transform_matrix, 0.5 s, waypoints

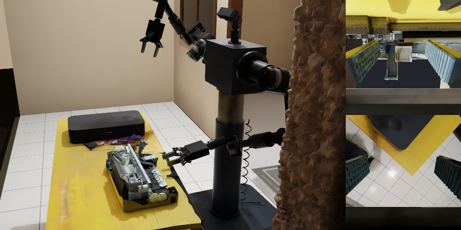R 307 -500 436, 29 0 -96, 59 -79 18, 84. L 422 155 54, 98 -3 -19, 3 100 0, 65. Camera 950 1675 873, -32 -88 -34, -94 35 0
right matrix: 0.753 0.590 0.291 0.307 0.617 -0.787 0.000 -0.500 0.229 0.180 -0.957 0.436; gripper: 0.084
left matrix: -0.194 0.030 0.981 0.422 0.007 1.000 -0.029 0.155 -0.981 0.002 -0.194 0.054; gripper: 0.065

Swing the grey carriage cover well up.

right matrix: 0.753 0.589 0.292 0.307 0.616 -0.787 -0.001 -0.500 0.230 0.181 -0.956 0.436
left matrix: -0.229 0.028 0.973 0.429 0.008 1.000 -0.027 0.156 -0.973 0.001 -0.229 0.047; gripper: 0.066
